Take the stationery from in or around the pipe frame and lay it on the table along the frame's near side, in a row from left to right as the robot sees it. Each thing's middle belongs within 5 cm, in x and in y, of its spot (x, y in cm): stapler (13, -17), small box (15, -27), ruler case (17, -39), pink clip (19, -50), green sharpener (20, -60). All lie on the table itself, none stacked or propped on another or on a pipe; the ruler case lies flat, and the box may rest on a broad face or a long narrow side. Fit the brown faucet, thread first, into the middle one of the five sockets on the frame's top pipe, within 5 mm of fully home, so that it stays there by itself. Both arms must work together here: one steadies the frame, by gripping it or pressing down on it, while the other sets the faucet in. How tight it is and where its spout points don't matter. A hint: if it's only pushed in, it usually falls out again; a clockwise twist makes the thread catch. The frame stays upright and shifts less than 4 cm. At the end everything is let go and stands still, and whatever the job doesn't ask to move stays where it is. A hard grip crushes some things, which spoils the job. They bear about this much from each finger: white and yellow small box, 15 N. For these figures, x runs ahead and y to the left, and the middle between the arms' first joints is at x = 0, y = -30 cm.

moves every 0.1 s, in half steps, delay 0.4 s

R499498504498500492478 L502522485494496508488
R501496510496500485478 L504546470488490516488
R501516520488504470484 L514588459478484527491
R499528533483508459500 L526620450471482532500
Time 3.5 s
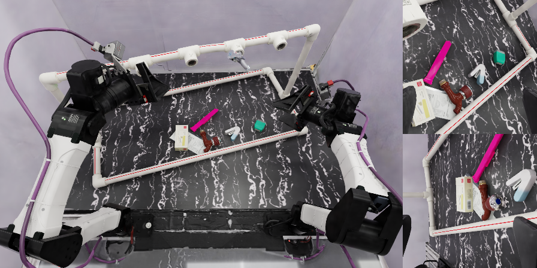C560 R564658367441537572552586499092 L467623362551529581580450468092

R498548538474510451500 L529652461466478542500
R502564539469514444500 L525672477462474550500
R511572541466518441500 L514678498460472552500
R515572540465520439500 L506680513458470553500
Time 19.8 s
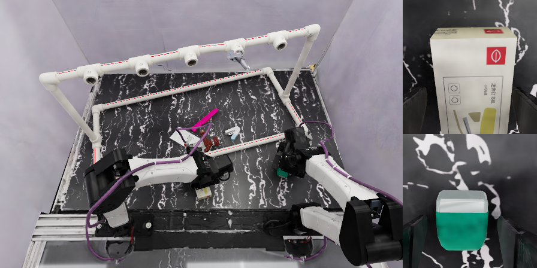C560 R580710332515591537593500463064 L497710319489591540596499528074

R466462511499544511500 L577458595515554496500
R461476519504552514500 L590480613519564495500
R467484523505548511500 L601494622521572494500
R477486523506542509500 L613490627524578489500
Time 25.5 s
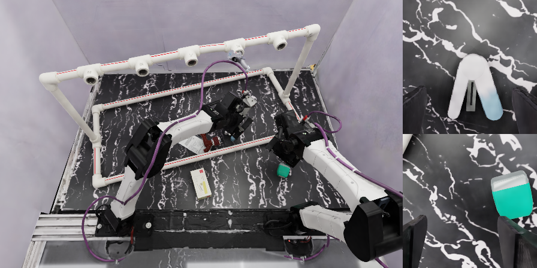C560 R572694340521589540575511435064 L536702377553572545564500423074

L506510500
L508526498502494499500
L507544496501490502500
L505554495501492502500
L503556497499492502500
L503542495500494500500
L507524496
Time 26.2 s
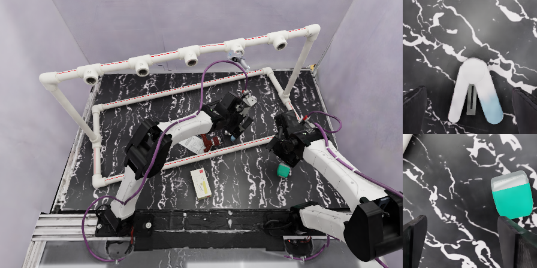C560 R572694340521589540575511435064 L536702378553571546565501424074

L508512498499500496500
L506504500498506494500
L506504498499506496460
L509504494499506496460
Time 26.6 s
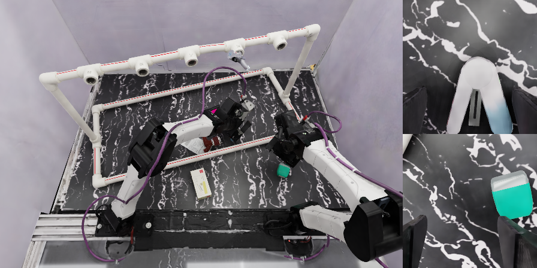C560 R572694340521589540575511435064 L535710378551573546566501425074

L505506495499504498460
L503506495498502499462
L503506497498502499463
L503506497498502499463
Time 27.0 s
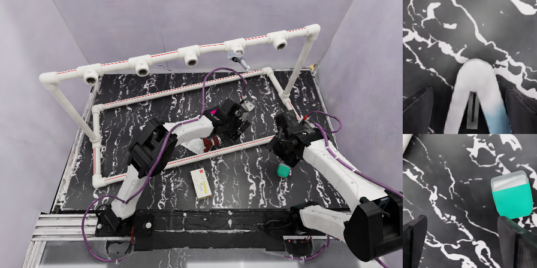C560 R572694340521589540575511435064 L536710378553572546565501424051

L501506498
L501506498
L503506497
L503506497
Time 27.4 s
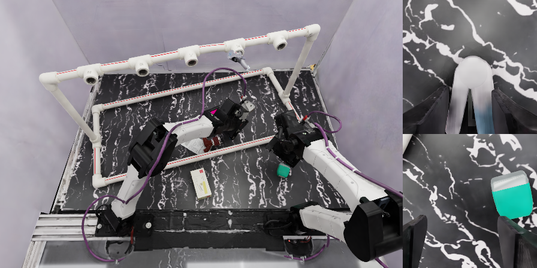C560 R572694340521589540575511435064 L536710377553571545565500424037

L503506497
L501506498
L501506498
L501506498
L501506498
L501506498
L501506498
L501506498
L499506498
L499506498
L499506498
L506448507507498494490
L514388513513498488490
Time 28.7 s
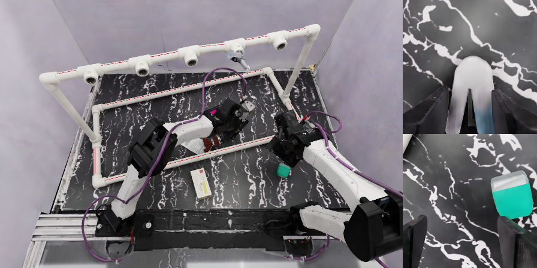C560 R572694340521589540575511435064 L537710377554571545564499423037

L511364511513498488490
L511342510511498489490
L508342506511498489490
L502354501512498491490
L499388496508498492490
L497416495507498494490
L492478492501498502490
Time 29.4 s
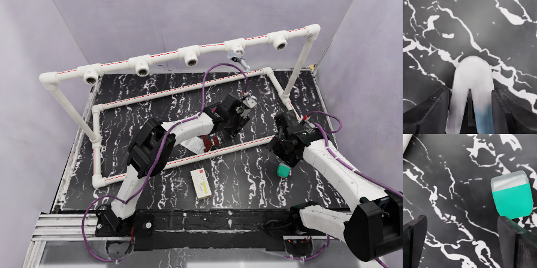C560 R572694340521589540575511435064 L538704378555570545564499423037

L487526489494500508490
L489522490496500507490
L489520490496500507490
L492514492
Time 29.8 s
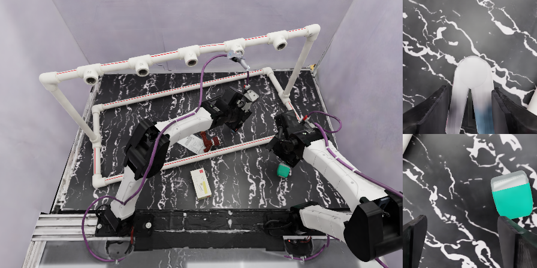C560 R572694340521589540575511435064 L538696379556569546564499423037

L494504493
L494498493
L492498494
L492498494
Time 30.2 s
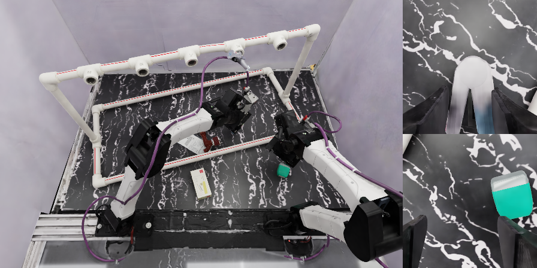C560 R572694340521589540575511435064 L538699378555571545564499423037

L492498494
L495496495
L495496495
L495496495
L495494495
L495494495
L495496497
L483464476501492504490
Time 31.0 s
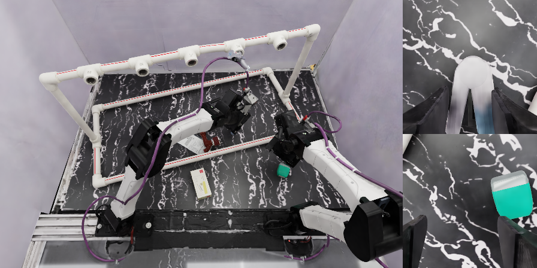C560 R572694340521589540575511435064 L537700378554571544564499423037

L471434454503486505490
L443416426503478505490
L424386411507474502490
L414382395510472497490
L407398392510470497490
L394438390506468500490
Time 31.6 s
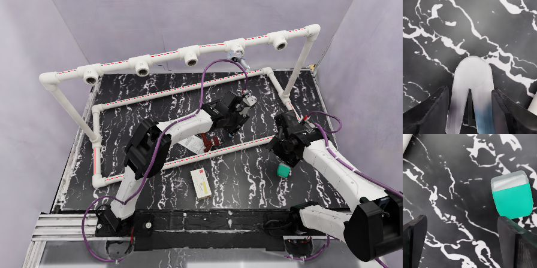C560 R572694340521589540575511435064 L534702375550575544566500425037

L389470387503468503490
L383488388503468503490
L382490391504470501490
L381490397508470498490
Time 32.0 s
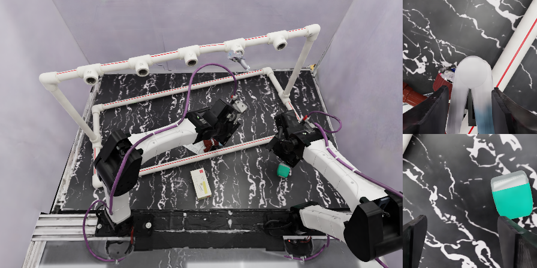C560 R572694340521589540575511435064 L521690359545575549572502431037

L380494402511470495490
L378506406511472495490
L374520409511472495490
L379536421511474495490
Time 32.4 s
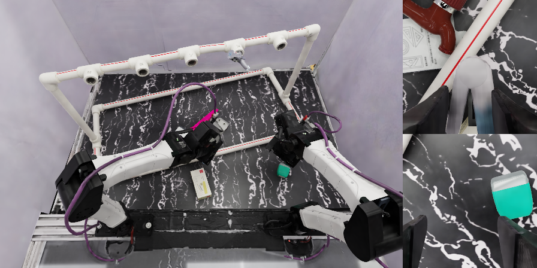C560 R572694340521589540575511435064 L503691340537577552579503439037

L384546430511474495490
L421550459510478491490
L454552483511480487490
L480550503510484491490
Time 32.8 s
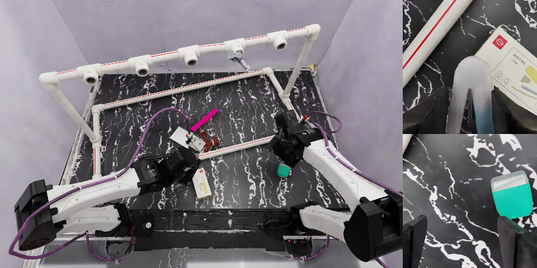C560 R572694340521589540575511435064 L486694323535574557584502446037

L496548509509488495490
L506524515509490494490
L510508516511492493490
L512496513508496492490
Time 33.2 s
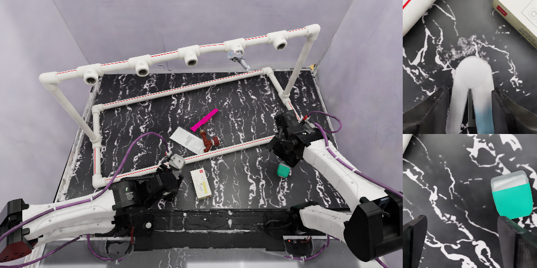C560 R572694340521589540575511435064 L473703314534571561587500451037

L508496506502500493490
L503498505
hold
L499498502
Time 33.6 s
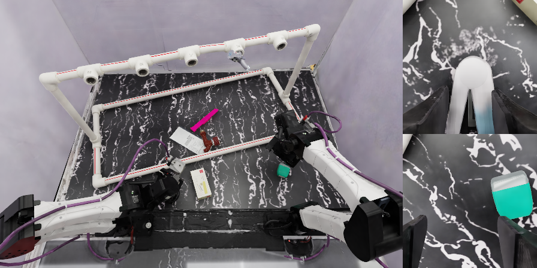C560 R572694340521589540575511435064 L473710314533572561588501452037

L497498503
L497498503
L497498503
L497498505
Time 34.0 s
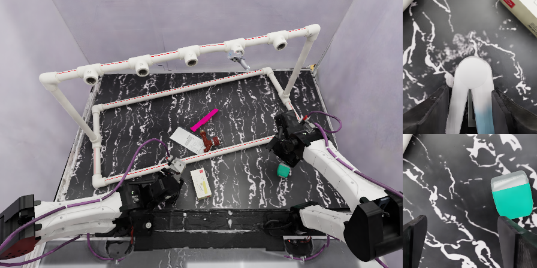C560 R572694340521589540575511435064 L474710314535571561587499451037

L497498505
L497498505
L497498505
L495498505
L495498503
L495498503
L497496503504498501522
L497496505504498499522
L497496505504498499521
L497496505
L497496505
L497496503
L497496503
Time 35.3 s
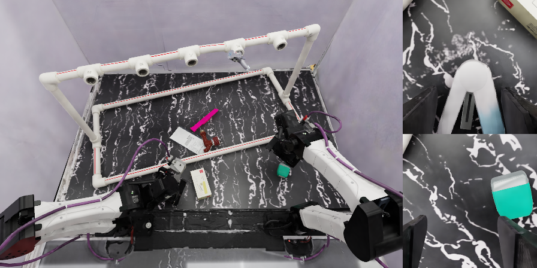C560 R572694340521589540575511435064 L475710314536571560587498451057

L497496503
L497496503
L497498503
L497498503
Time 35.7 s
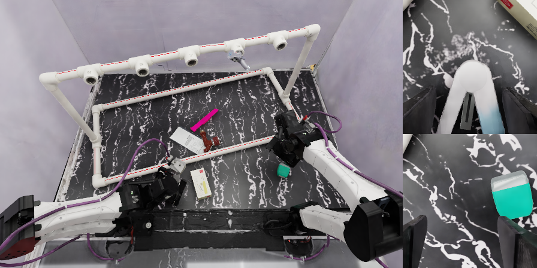C560 R572694340521589540575511435064 L475710314536571561587498451058

L497498503
L497498503
L497496503
L497496503
R481484522505502503476 L499470504
R464470545510502506476 L502442506504498499500
R430470571510502506482 L497416521507486496500
R401480580510504506500 L496394538512472491500
R385498574502506501500 L503408564512458484500
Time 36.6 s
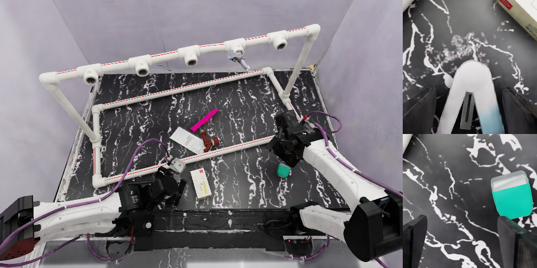C560 R572694340521589540575512435060 L475709314536571561587497451058

R388506567498510499500 L508428583510446477500
R390502575500512500500 L513448596509440471500
R391500579502514499500 L521454602512436466500
R391502581504514501500 L528448606515436457500
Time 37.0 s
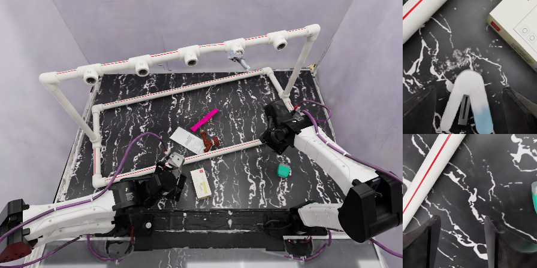C560 R561691351518588543576515437040 L476698317537566565589495455058

R389506581504512501500 L534440611520434451500
R393510580502512501500 L535442615521432449500
R393510580501510502500 L533448617521432449500
R389514573496508507500 L531458614521434449500
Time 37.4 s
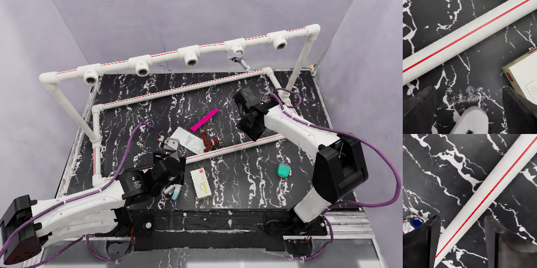C560 R541691365517589543575517436040 L476695329523563574597489480058

R386516562491506513500 L526464611521436449500
R408528543489504511500 L520466592520446457500
R428540525486502510500 L518466574519456464500
R459558501485500504500 L511464549516470473500
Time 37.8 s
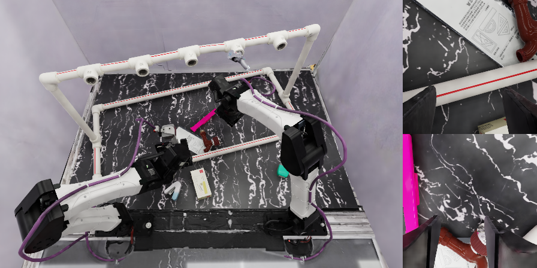C560 R521692381515588546572522434040 L480692343509556582596472508058

R475566490486500502500 L507466533514480482500
R494550487493502496500 L501492510502492493500
R502528493500504492500 L498516494494502502500
R502520493502504493500 L498518494495504503500
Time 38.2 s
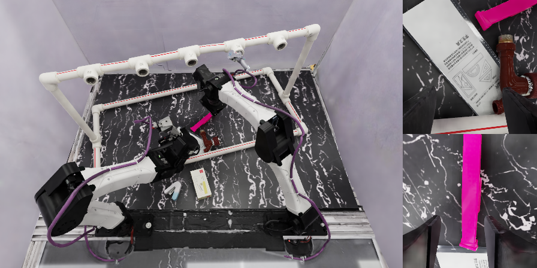C560 R507695394510588546569527433040 L483692354498551586586457527058

R504518493500502494500 L498518494495504503500
R502520491500502494500 L497514497
R501516489 L498508499
R499516490 L498506501
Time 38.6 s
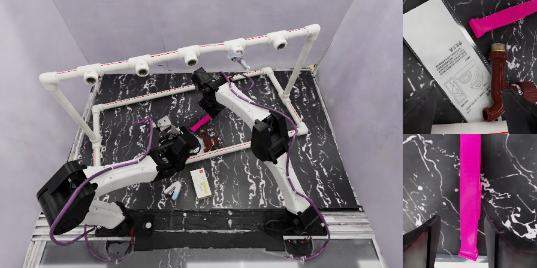C560 R506699394511589544569525432040 L483692355498550587583453529058

R501516489 L498506501
R499514490 L498506501
R499514488 L496506501
R499514488 L496506499
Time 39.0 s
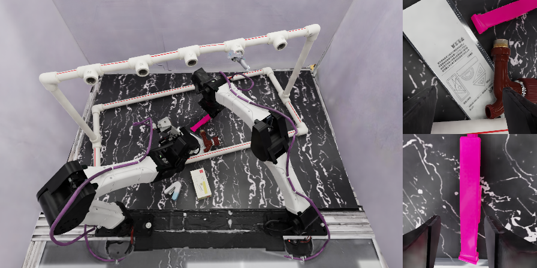C560 R507700395512589545569525432040 L483693355499550586584453529058

R499516488 L496506501
R499514488 L498506501
R499516488 L498506501
R499516488 L498506501
R499516488 L498506501
R497528482498502492500 L498504501
R496542476495502491500 L498504501
R492554477495502491500
R490562484498504494500
R494564493498504494500
R496564499499504496500
R497548503
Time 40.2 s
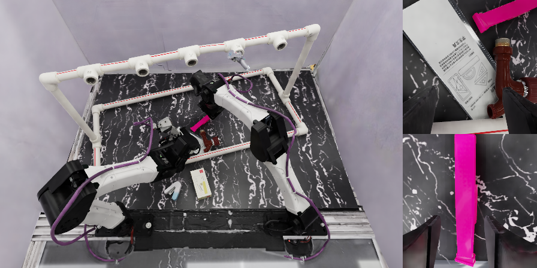C560 R506702393514589544569523431040 L483693355498551586584454529058

R498536501
R499524498
R501518498
R502510501499502498500
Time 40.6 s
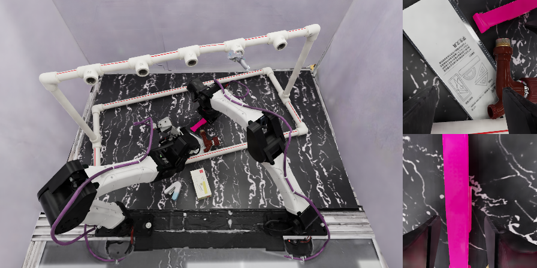C560 R505709392516589543569522431040 L483693355498551586584455529058

R503504505500502500500
R503504505
R503502505
R502502506
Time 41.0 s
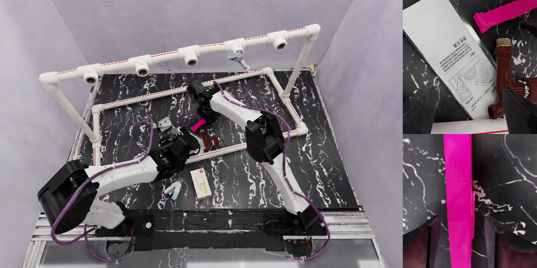C560 R504711393515589544568523431040 L483693355498551586584455529058

R501502504
R502502506
R502502506
R503502505
R502502506
R501502504
R501502504
R501502504
R503502505
R503502505
R503500503500500500460
R501500502500500500460
R501500502500500500474
R501498502500500500477
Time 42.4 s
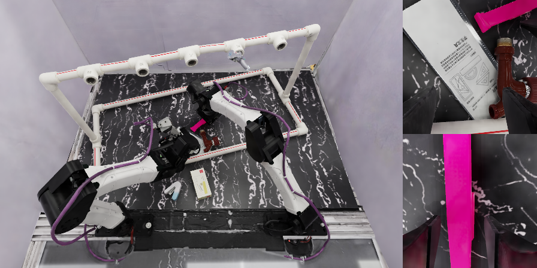C560 R504711393515589544568523431040 L483694355498551586585455529058

R502500501500500500477
R503500503500500500477
hold
R496442507508500506490
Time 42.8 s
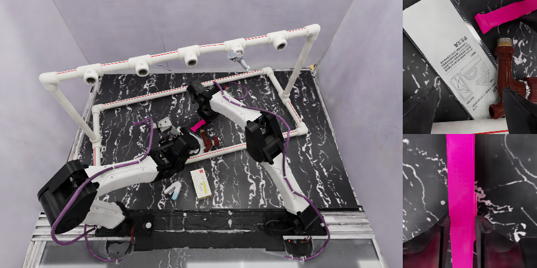C560 R504711393515589544568523431023 L483694355498551586585455529058

R491386513516500512490
R495364505516500512490
R503350497513500511490
R511366487510500508490
R514392484505500505490
R514430484
R513452488
R515508486493500496490
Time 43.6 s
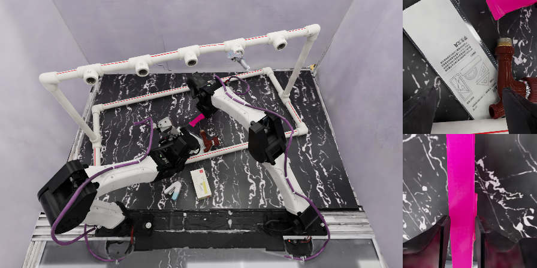C560 R503700395512587548567529432023 L483694355498551586585455529058

R516556483487500489490
R515554486487500491490
R513550486489500490490
R510536491492500494490
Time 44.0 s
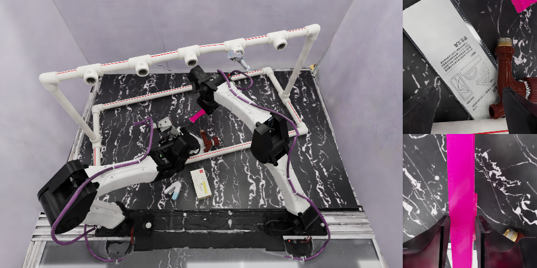C560 R504693394511587549567529432023 L483694355498551586585455529058

R508520492495500497490
R509512495
R507512494
R505506497
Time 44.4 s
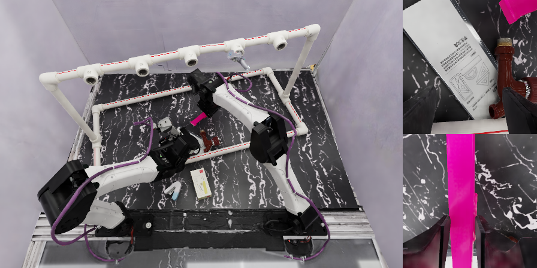C560 R505698392514588546568525431023 L483694355498551586585455529058

R505506495
R505506497
R505506497
R505506497
